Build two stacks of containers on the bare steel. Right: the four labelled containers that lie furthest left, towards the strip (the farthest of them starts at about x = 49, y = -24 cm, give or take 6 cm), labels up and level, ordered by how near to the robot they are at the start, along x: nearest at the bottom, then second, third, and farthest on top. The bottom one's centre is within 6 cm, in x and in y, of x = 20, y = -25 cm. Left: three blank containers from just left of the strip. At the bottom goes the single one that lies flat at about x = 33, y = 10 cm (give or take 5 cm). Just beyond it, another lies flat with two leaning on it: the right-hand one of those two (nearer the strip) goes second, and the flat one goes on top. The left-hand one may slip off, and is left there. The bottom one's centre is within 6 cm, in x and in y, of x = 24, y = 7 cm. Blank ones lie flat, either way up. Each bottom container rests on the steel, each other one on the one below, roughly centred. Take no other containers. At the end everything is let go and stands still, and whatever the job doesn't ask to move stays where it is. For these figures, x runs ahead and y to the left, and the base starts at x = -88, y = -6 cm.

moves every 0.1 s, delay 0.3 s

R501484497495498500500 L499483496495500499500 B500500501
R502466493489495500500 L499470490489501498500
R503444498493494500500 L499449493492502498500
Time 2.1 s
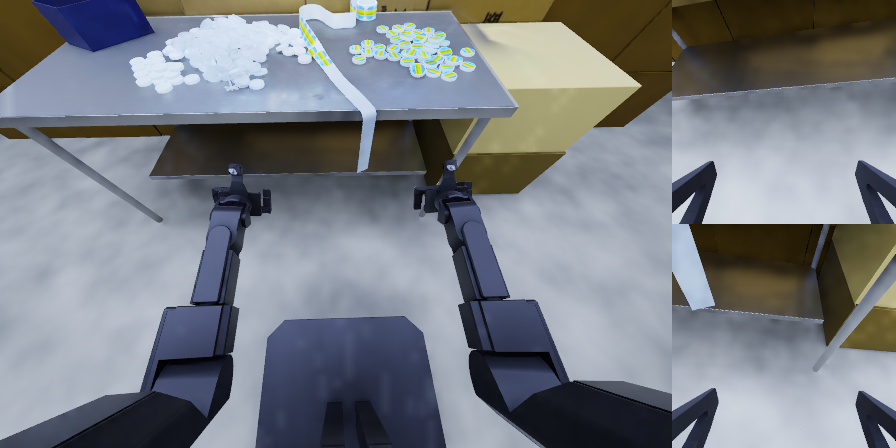C561 R574629348507552585599485501099e583608230 L436629346489552585599515504099e434607228

R508437502495495498500 L495443496493501500500
R501441500493494498500 L499444497494501499500
R496446497492494499500 L505447495493501498500
R493446498493494499500 L508450494492501499500
R490447498493494499500 L511449495493501499500
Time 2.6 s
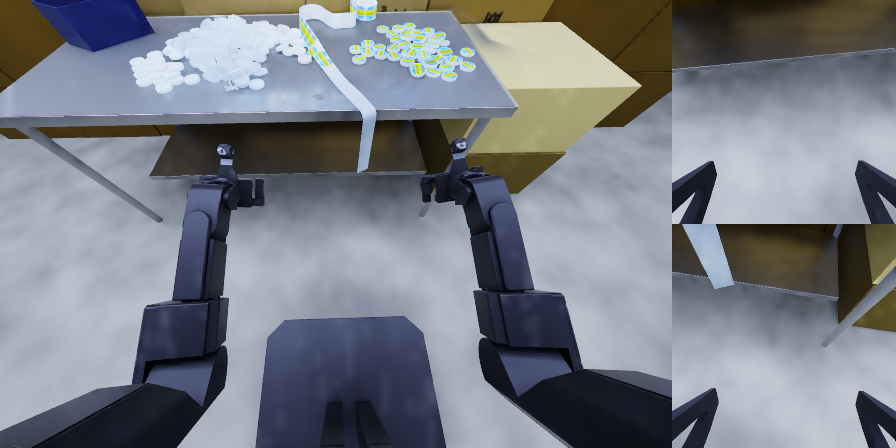C561 R572616343498571571599489513099e588605236 L437616340493571570599510500099e431605232

R485447497493494499500 L516449495492502498500
R482449497492493499500e609405556 L521451494492502498500e372387566
R490452493491491490500e608376564 L510455487487504510500e377344579
R487453492490492491500 L519455482484504505500e427343578
R470454490489490495500 L528456478482503503500e467353573
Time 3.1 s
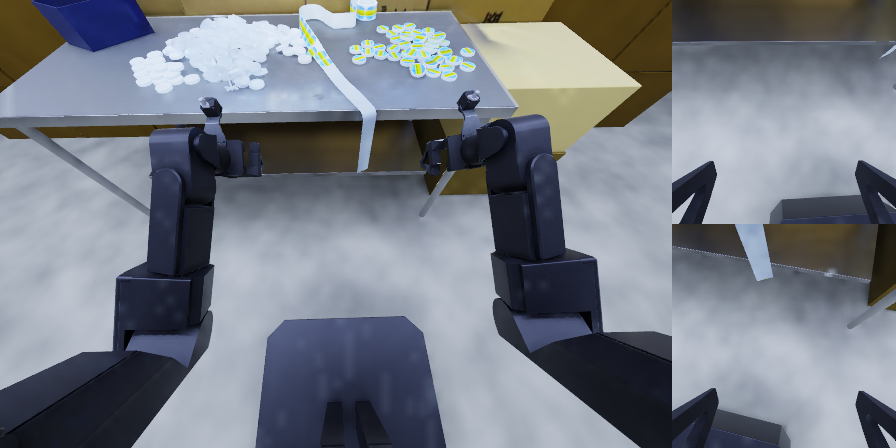C561 R563593340485583554597502524099e598593254 L446592337503581558600497499099e421593249

R466457490490491496500e504407550 L524452478483501505500e491364561
R486475495496495496500 L506465487491500507500e498411534
R504491500501499496500 L498483499501501506500e500465510
R509510496498502498500 L494512494496499502500
R507508497 L495513494496499502500
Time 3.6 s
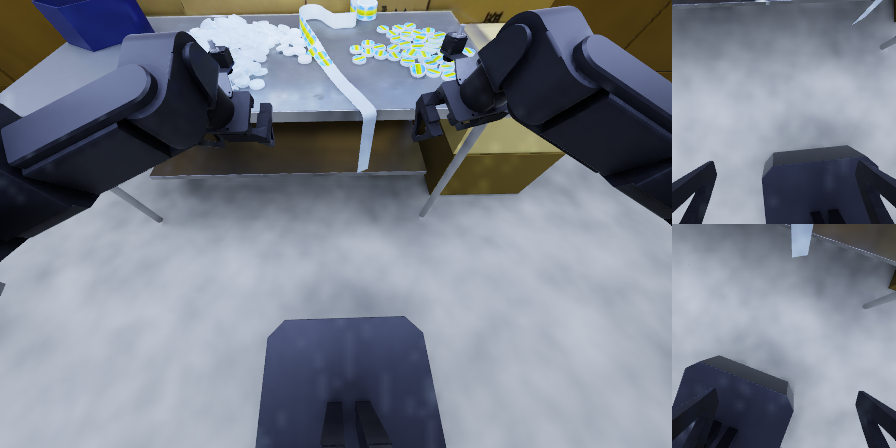C561 R550570337483592535593503537099e623544282 L459570332506592539600496494099e393540277

R507505498 L495507498
R506504498 L495506498
R505504498 L495506498
R502502499 L496505499
R501501499 L498504499
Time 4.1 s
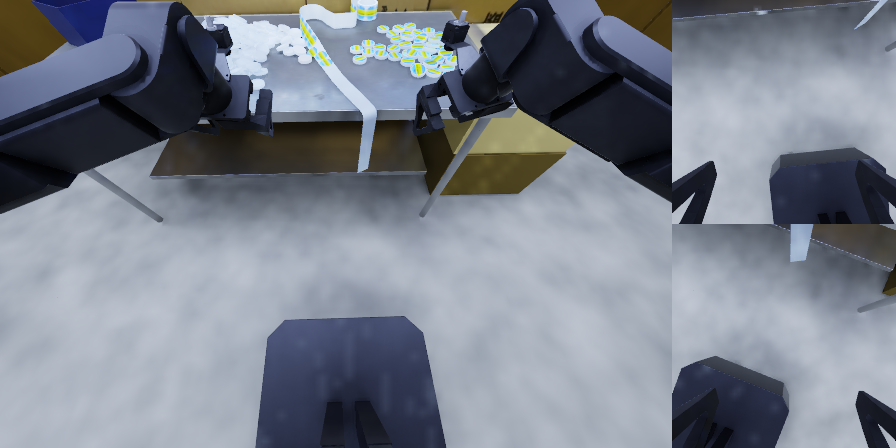C561 R551569337485592535593501538099e623540283 L459568332503592540600499493099e394532280

L499503499
hold
B505500500
B510500500
B515500500
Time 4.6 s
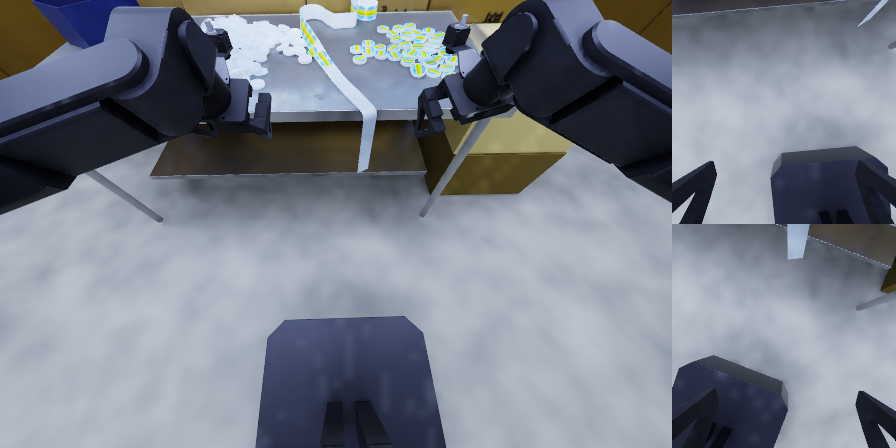C561 R551570336485592535593501537099e623540283 L458569331502592539600500494099e394532280

B519500500
B520500500
B521500500
B521500500
B521500500
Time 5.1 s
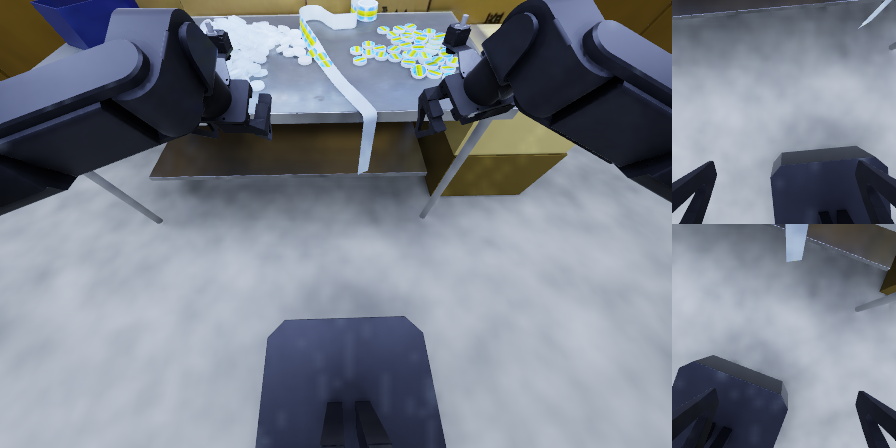C561 R551570337485592535593500537099e623540284 L458569332502592539600500494099e394532280

B521500500
B520500500
B520500500
B520500500
B521500500
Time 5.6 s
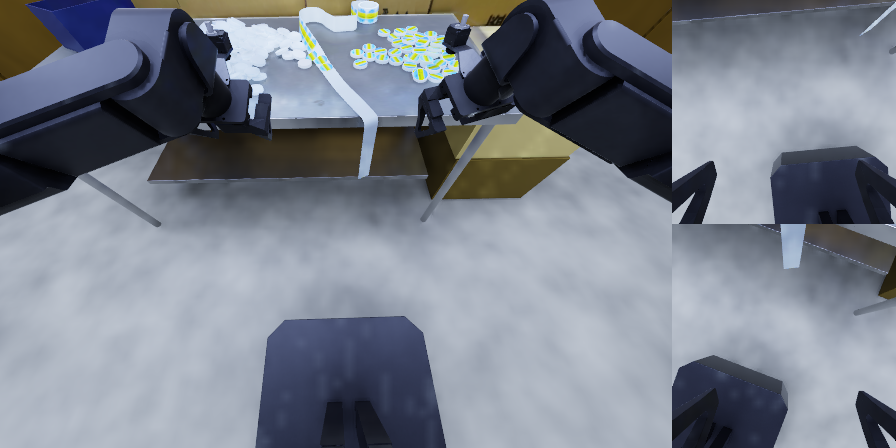C561 R551568340485592535593500537099e623538287 L457567335502592539600500494099e393530283

B521500500
B521500500
B521500500
B521500500
B521500500
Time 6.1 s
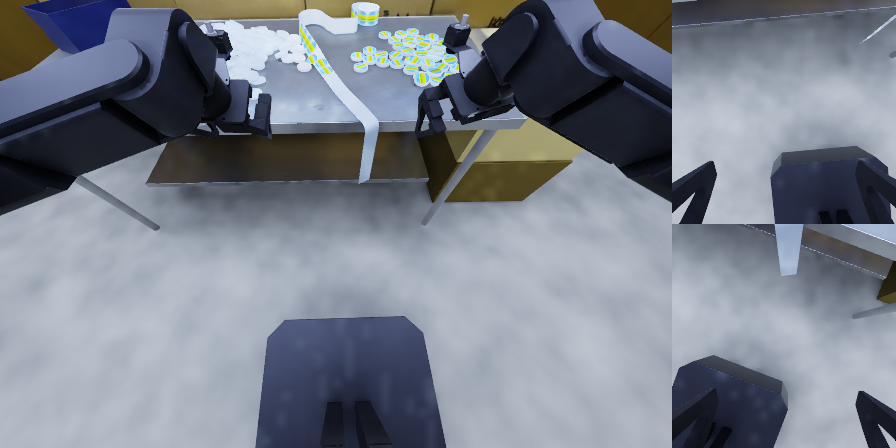C561 R545567346485592535593500537099e617537293 L452566340502592539600500494099e387529289

B521500500
B521500500
B520500500
B520500500
B520500500
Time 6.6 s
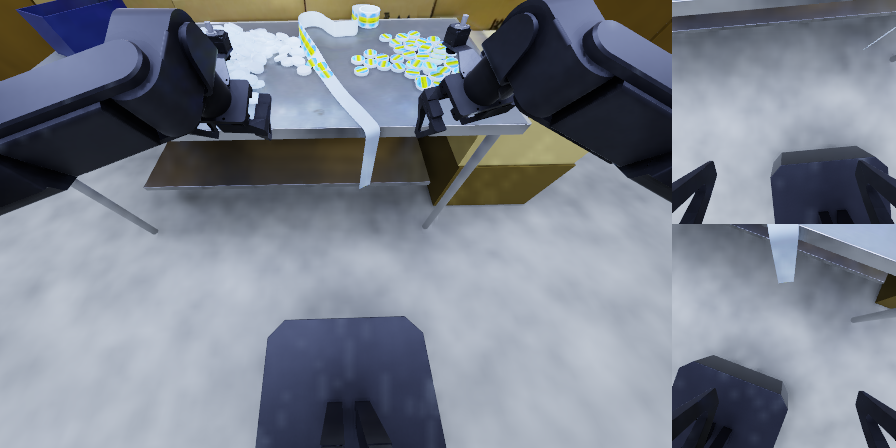C561 R550570340485592535593500537099e622540287 L457570336502592539600500494099e392532284

B521500500
B521500500
B521500500
B521500500
B521500500
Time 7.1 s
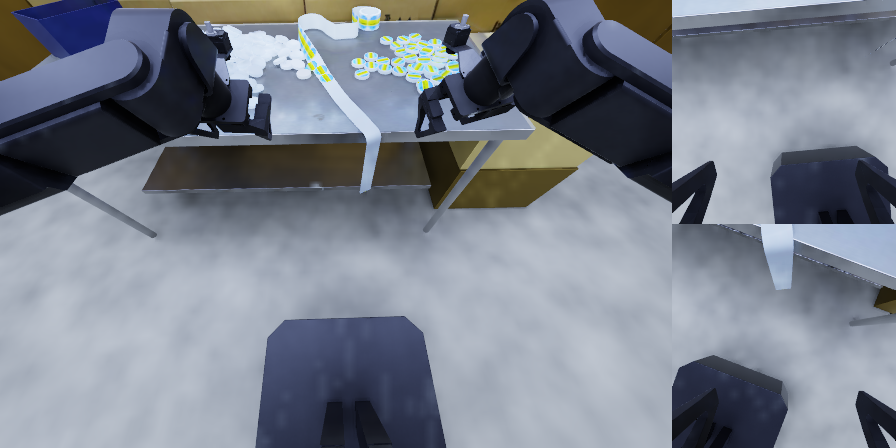C561 R552566343486592535593500537099e624536289 L458566338502592539600500494099e394528287

B521500500
B521500500
B520500500
B520500500
B520500500
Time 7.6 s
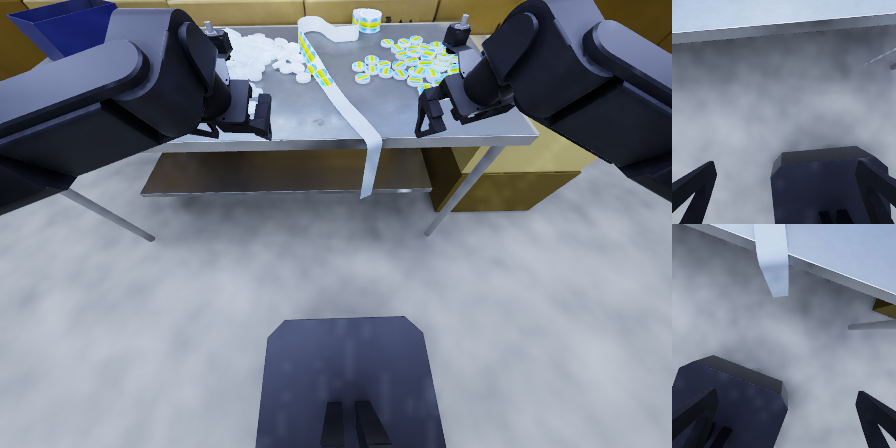C561 R548568342485592535593500537099e620538289 L454567337502592539600500494099e390530285

B521500500
B521500500
B521500500
B521500500
B521500500
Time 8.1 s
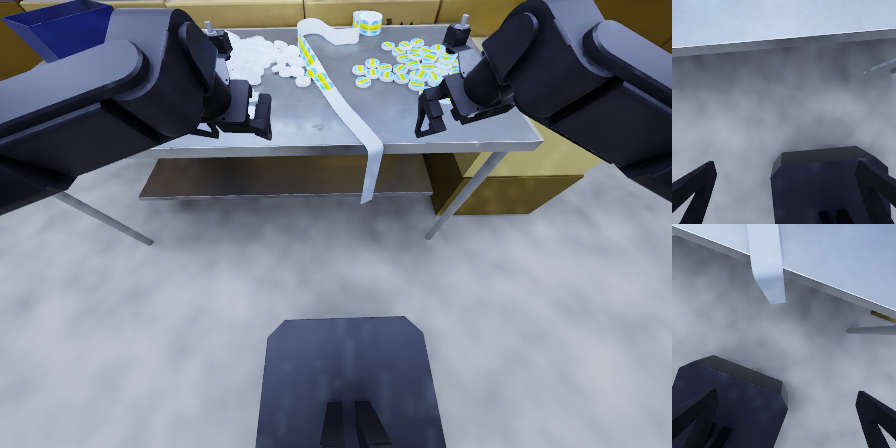C560 R549565343485592535593500537099e621535290 L456564338502592539600500494099e391527286

B521500500
B521500500
B521500500
B520500500
B520500500
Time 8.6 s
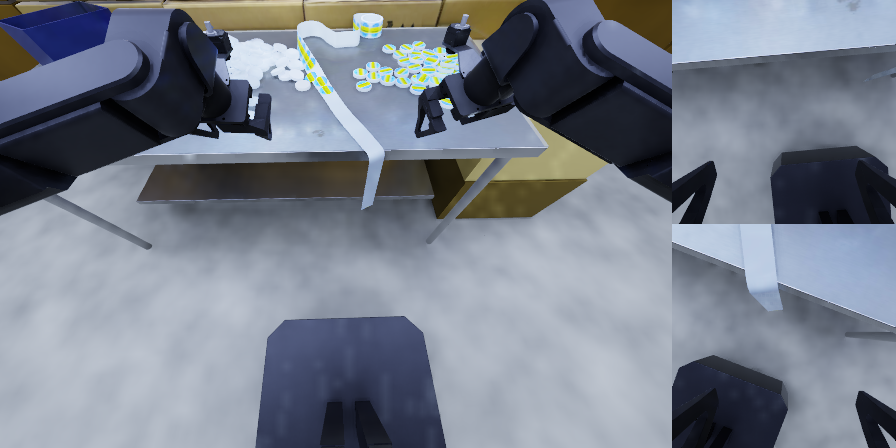C561 R550569338485592535593500537099e622539285 L457568333502592539600500494099e393531281

B520500500
B521500500
B521500500
B521500500
B521500500
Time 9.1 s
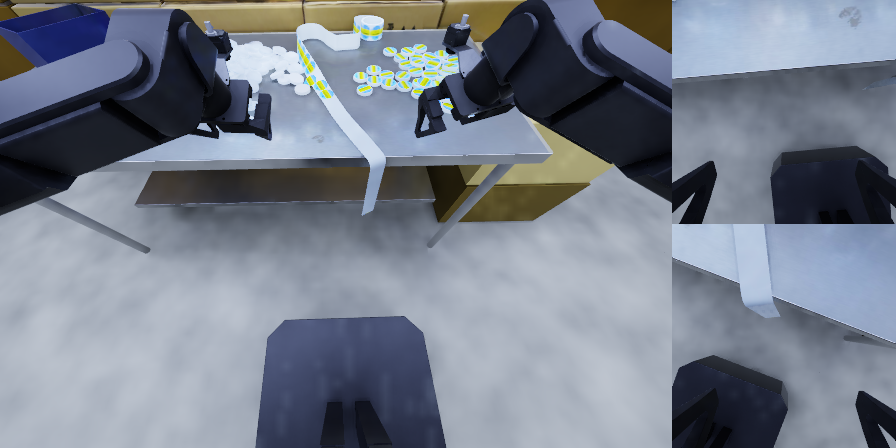C561 R548571341486592535593500537099e620541288 L455570336502592539600500494099e391533285

B521500500
B521500500
B521500500
B521500500
B520500500
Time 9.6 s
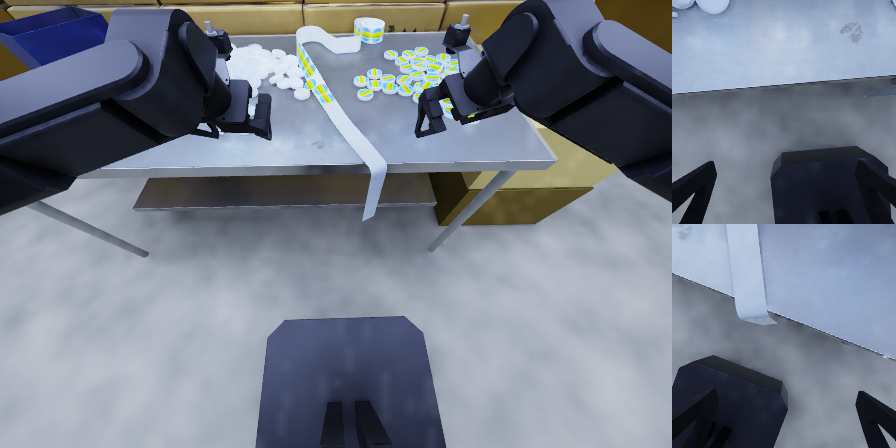C561 R550568341486592535593500537099e622538287 L457568336503592539600500493099e392530285

B520500500
B520500500
B521500500
B521500500
B521500500
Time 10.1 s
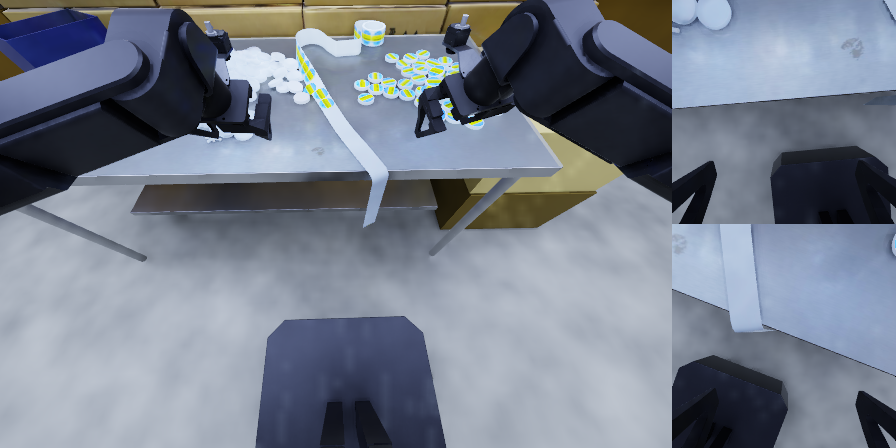C561 R554568340485592535593500537099e626539287 L460568335502592539600500494099e396530283

B521500500
B521500500
B521500500
B521500500
B521500500
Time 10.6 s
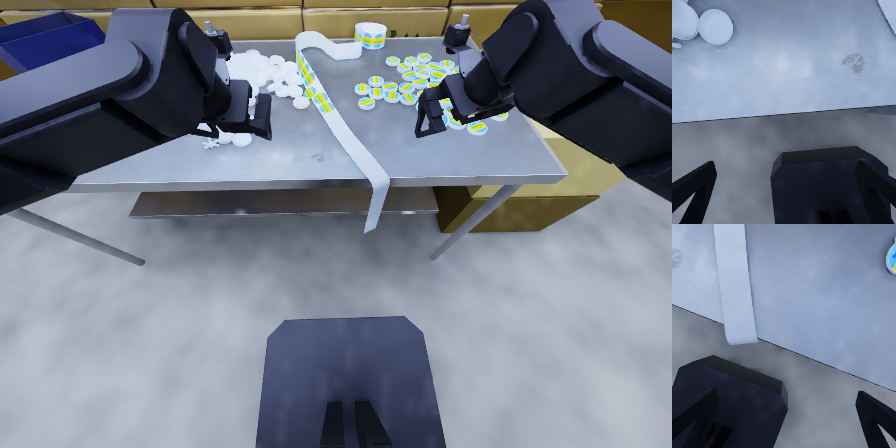C561 R548569340485592535592500538099e620540287 L454569334502592539600500495099e391531281

B520500500
B520500500
B520500500
B521500500
B521500500
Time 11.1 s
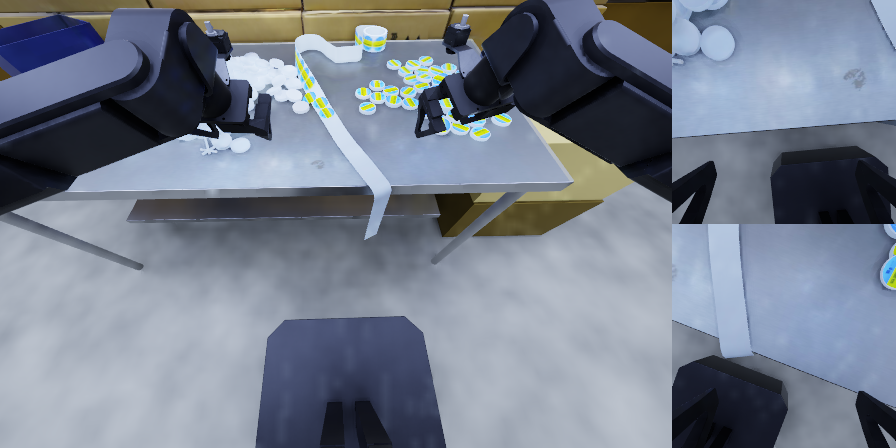C561 R548570347485592535593500537099e620540294 L454569342502592539600500494099e390532290

B521500500
B521500500
B521500500
B521500500
B521500500
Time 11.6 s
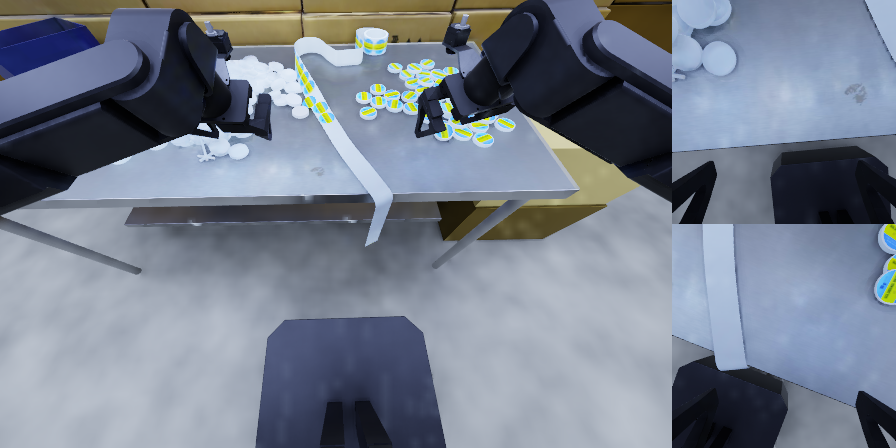C561 R550570341485592535593500537099e622540288 L456569336502592539600500494099e392532284

B521500500
B520500500
B520500500
B520500500
B521500500
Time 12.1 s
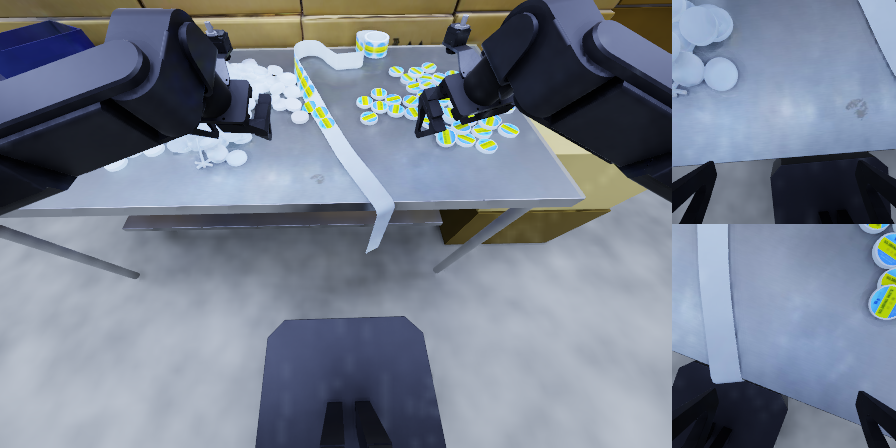C562 R550572342485592535593500537099e622542289 L457572337502592539600500494099e392534285

B521500500
B521500500
B521500500
B521500500
B521500500
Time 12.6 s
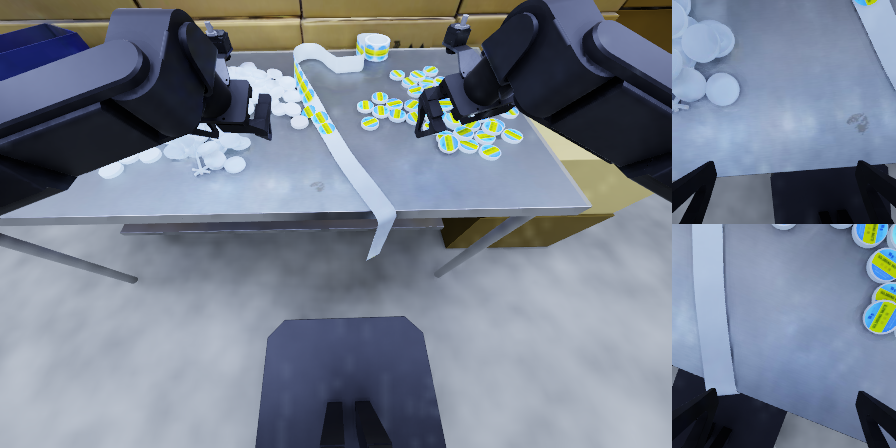C561 R549568342485592535592500538099e622538289 L456567336502592539600500495099e392530283

B521500500
B521500500
B521500500
B520500500
B520500500
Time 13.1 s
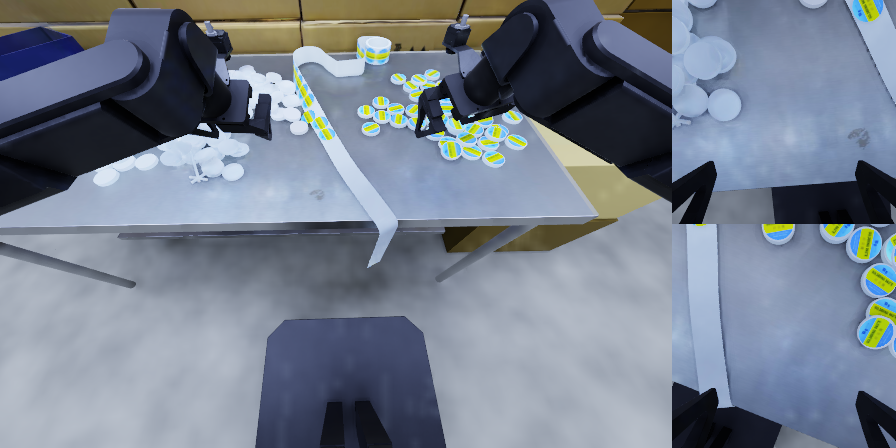C561 R550569339486592535593500537099e622539286 L457568335502592539600500494099e392531283

B520500500
B521500500
B521500500
B521500500
B521500500
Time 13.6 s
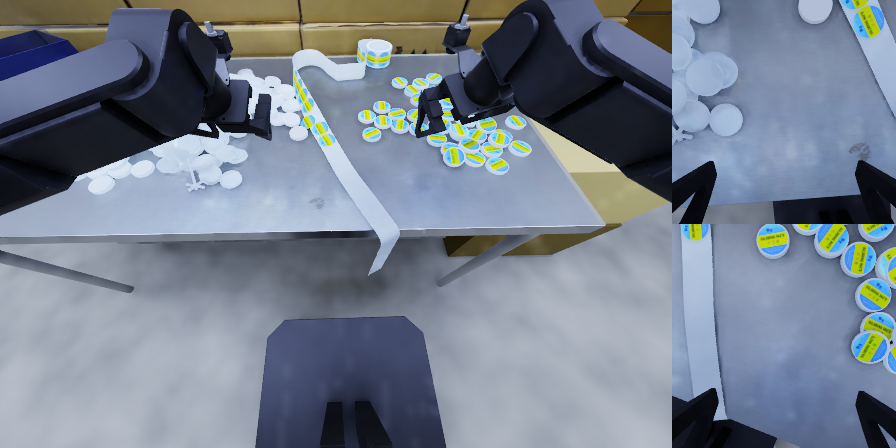C561 R553568341485592535593500537099e626539288 L460568336502592539600500494099e396530284

B521500500
B521500500
B521500500
B521500500
B520500500
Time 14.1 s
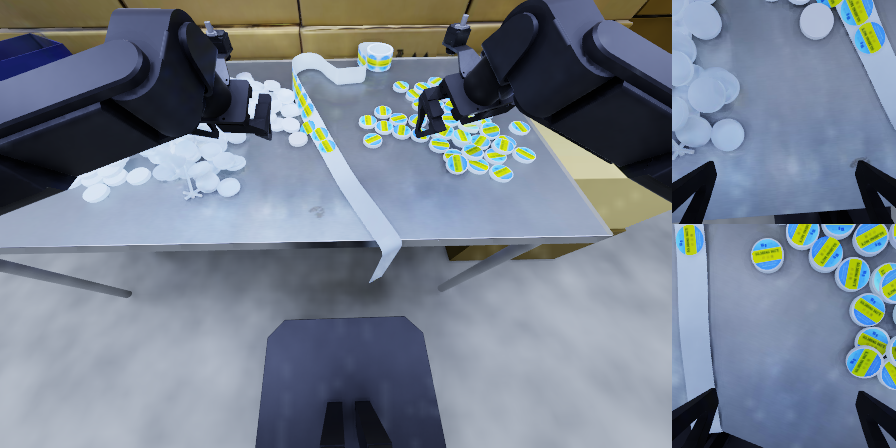C561 R551569341485592535593500537099e623540287 L458569336502592539600500494099e393531284

B520500500
B520500500
B521500500
B521500500
B521500500
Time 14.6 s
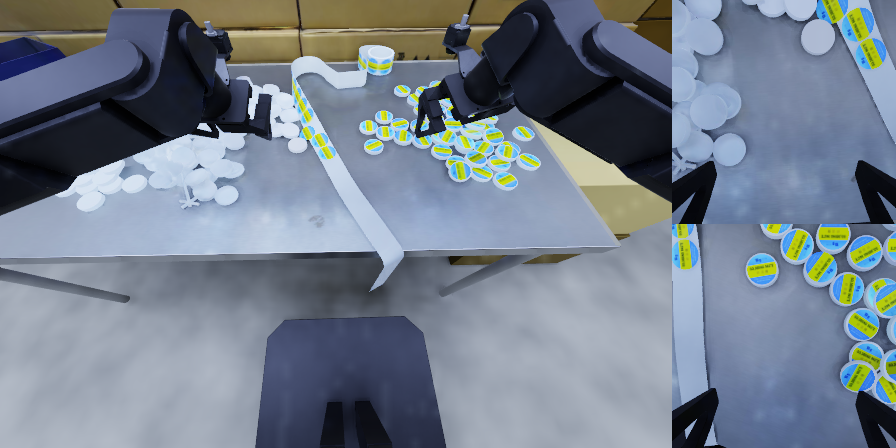C561 R549569342485592535593500537099e622539289 L456569337502592539600500494099e392531285

B521500500
B521500500
B521500500
B521500500
B521500500
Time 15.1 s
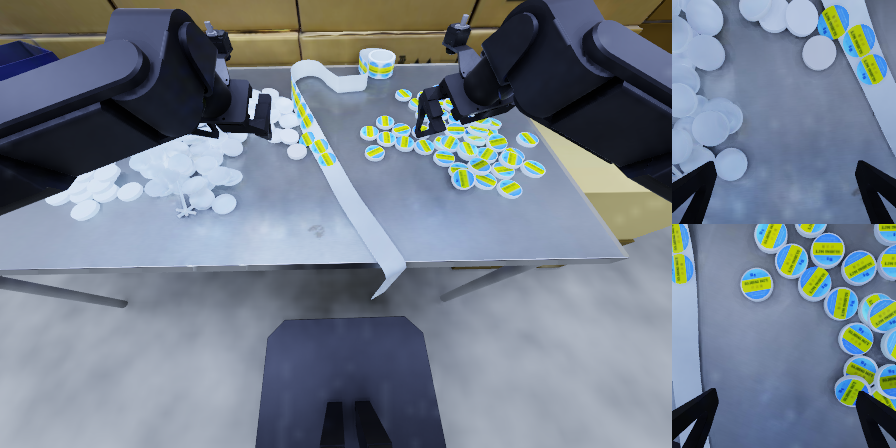C561 R550568341485592535593500537099e622539288 L456568336502592539600500494099e392530284

B520500500
B520500500
B520500500
B521500500
B521500500
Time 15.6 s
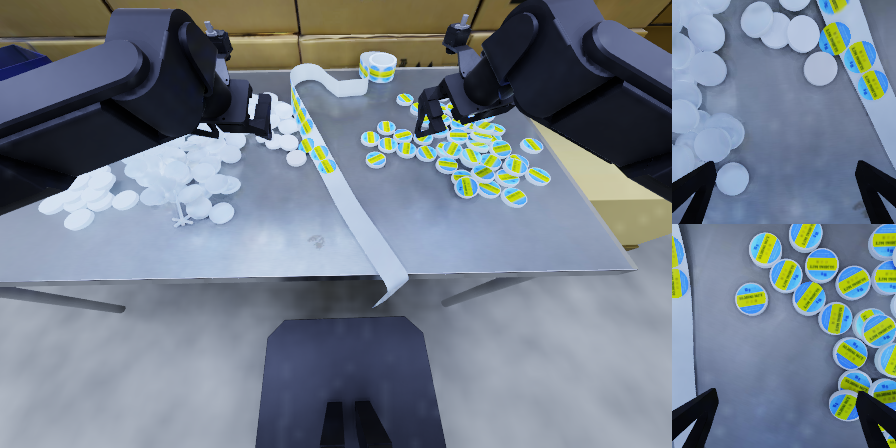C560 R551567343486592535593500537099e622538290 L457567338502592539600500494099e393529287

B521500500
B521500500
B521500500
B521500500
B521500500
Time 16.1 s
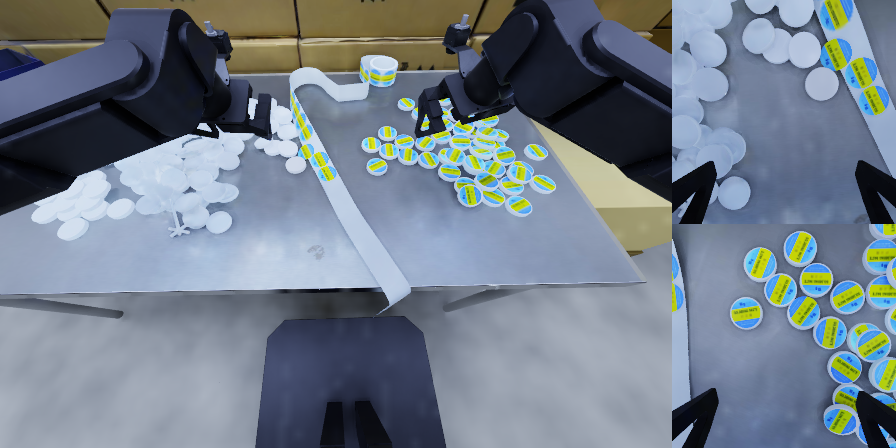C561 R549570338486592535593500537099e620540285 L455570334502592539600500493099e391532282

B521500500
B520500500
B520500500
B520500500
B521500500
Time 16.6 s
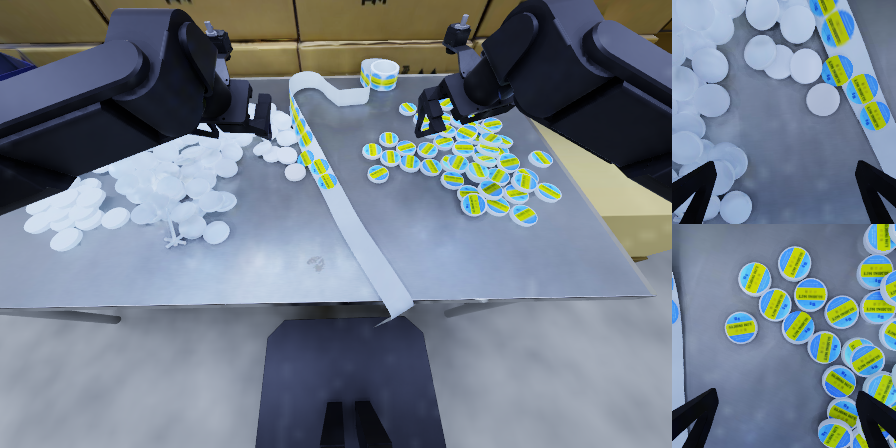C561 R550569343485592535593500538099e622539291 L457568338502592539600500495099e393531286

B521500500
B521500500
B521500500
B521500500
B521500500
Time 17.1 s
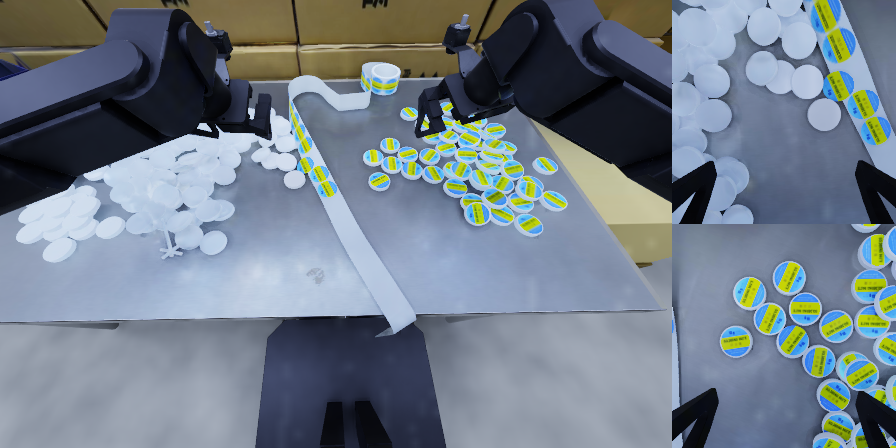C560 R552564338485592535593500538099e624535286 L459564333502592539600500494099e395526281

B521500500
B521500500
B515500500
B510500500
B506500500
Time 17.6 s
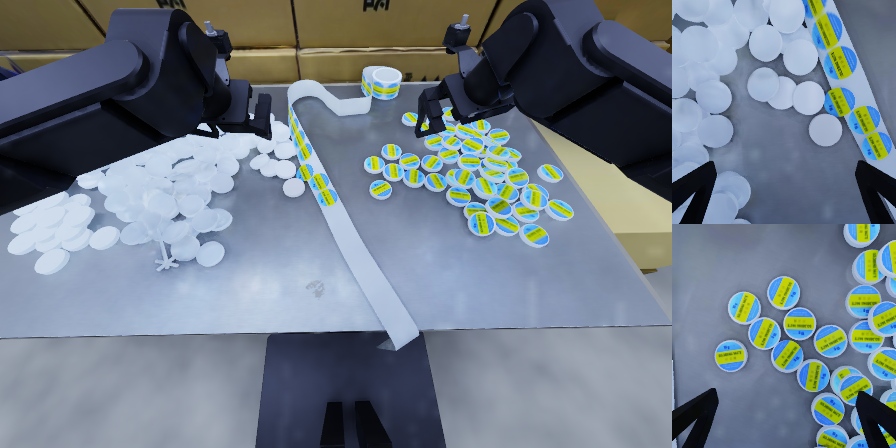C561 R550569339486592535593500537099e621540285 L456569335502592539600500494099e392531283

hold
hold
hold
hold
R490510495495502499473
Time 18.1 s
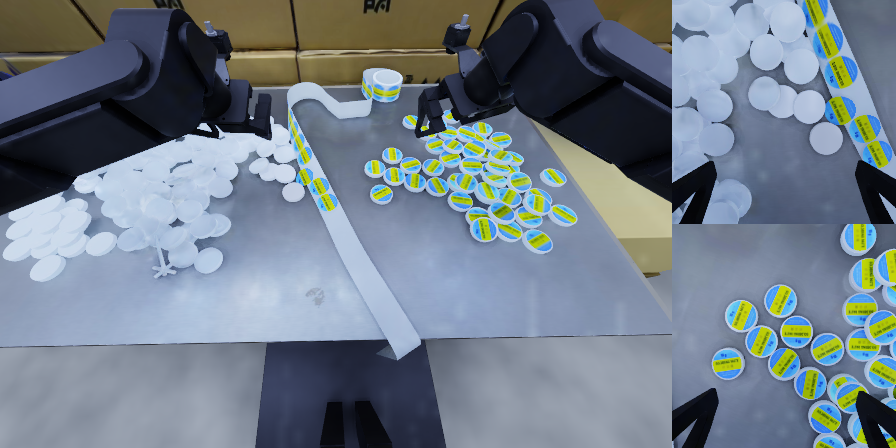C561 R547570345486592535593500536099e618541291 L453570341503592539600500493099e388532291

R480520490491503497473
R477516492493500497486
R475515494493500498500
R479522493491503498500e478492521
R479522493492501497500e478492520
R479521495493501497500
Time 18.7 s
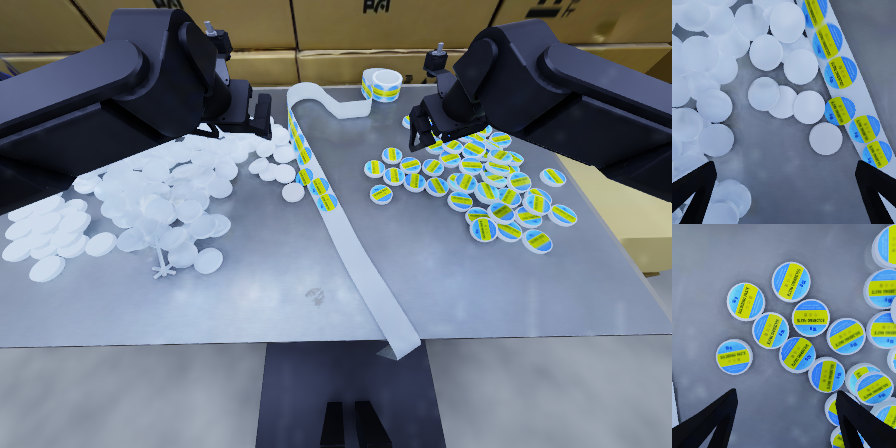C561 R542578341491596526595501531071e613539297 L453570341503592539600500493099e388532291

R478524495492502498500
R478527493491502498500
R485520493494501499500e483495512
R490518494495501499500e486491510
R494510501498501497500
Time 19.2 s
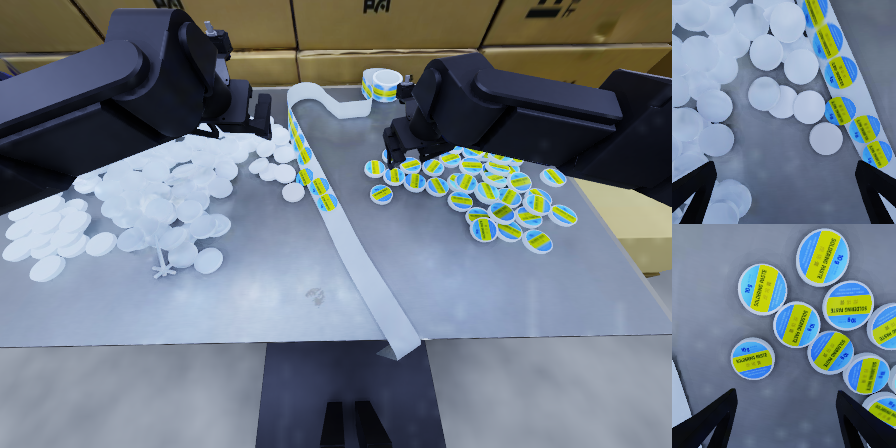C561 R533588338496599514596501527071e603538304 L453570341503592539600500493099e388532291

R488510501497501499500
R487512498496500499500
R491512497496501499500e487493508
R493512496497501500500e489490508
R495504502500500498500
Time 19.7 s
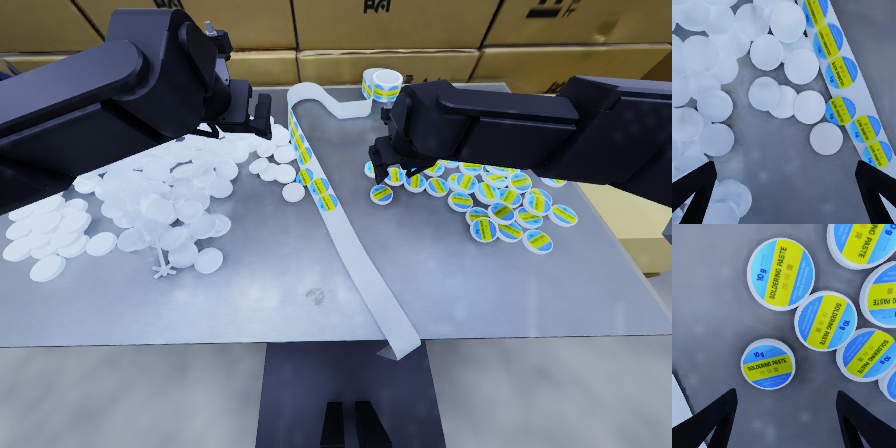C561 R528596336498600506597500525071e596538308 L453570341503592539600500493099e388532291

R493500503
R492503501499500500500
R493505499e490493506
R494504499e491490506
R497498504
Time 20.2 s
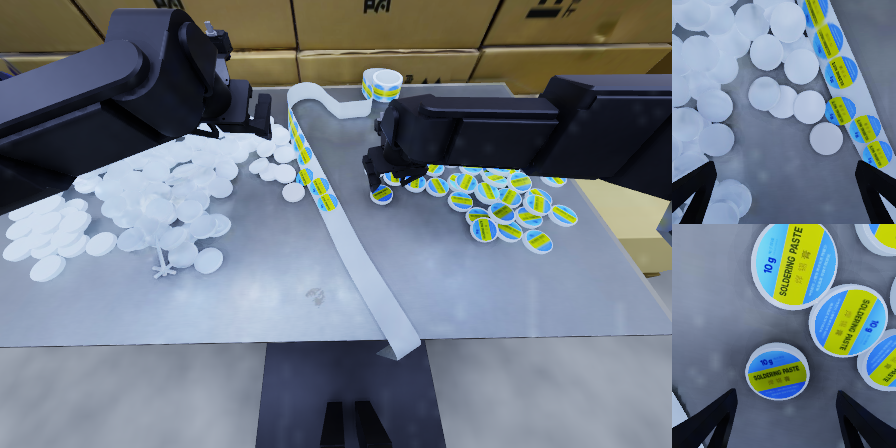C561 R526601334499600502597500523071e593537310 L453570341503592539600500493099e388532291

R496495505
R496497503
R496497502
R496497502
R497498502
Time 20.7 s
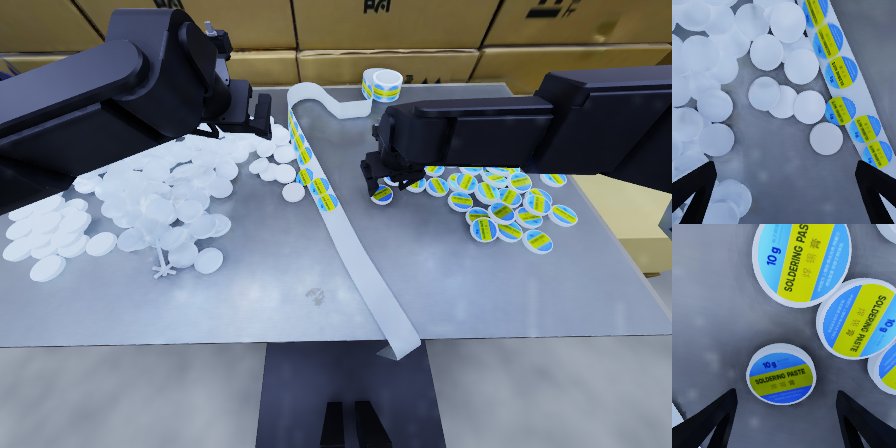C561 R525603333500600500597500523071e591535311 L453570341503592539600500493099e388532291

R498499502
hold
hold
hold
R499504502499500500500
R499508503
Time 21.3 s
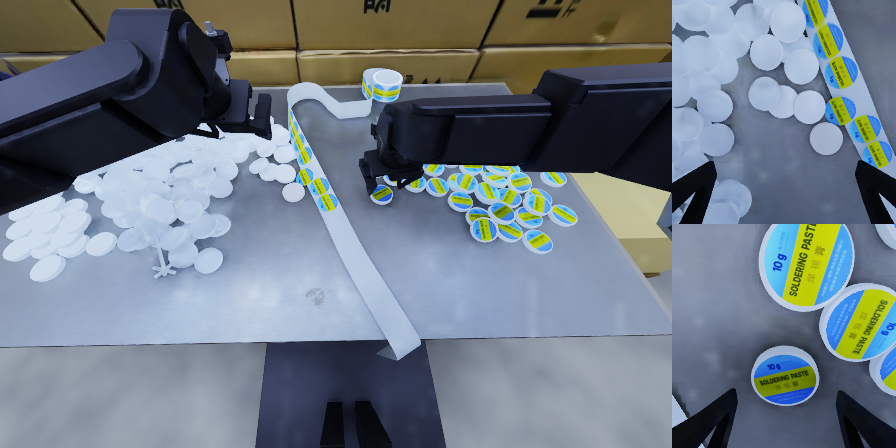C561 R524603333500600500597500523071e590535312 L453570341503592539600500493099e388532291

R499509503
R499509501
R499512498e496502501
R499513495e497503501
R502511495
R501508498
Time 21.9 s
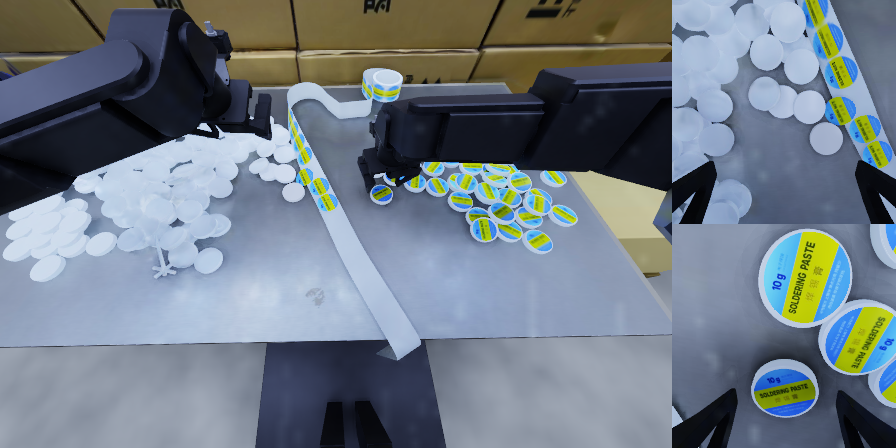C561 R523604336499600501597501522071e589535312 L453570341503592539600500493099e388532291

R501507497
R501507497
R501506496
R501506496
R501506496
